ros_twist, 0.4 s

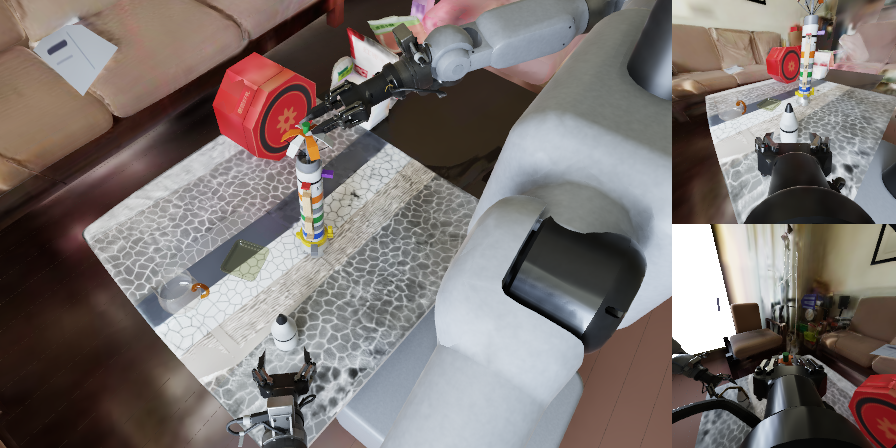R 460 -19 420, 49 81 -32, 85 -52 -1, 35. L 306 266 86, 61 -62 -49, -72 -70 -1, 80. Camera 28 449 992, 36 -46 -82, -79 -62 0

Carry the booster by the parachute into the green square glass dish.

right_twist: {linear: {x: 0.000, y: 0.000, z: 0.000}, angular: {x: 0.00, y: 0.00, z: 0.00}}
right_gripper: {position: 0.000}
left_twist: {linear: {x: -0.005, y: 0.006, z: 0.007}, angular: {x: 0.00, y: 0.00, z: 0.00}}
left_gripper: {position: 0.080}
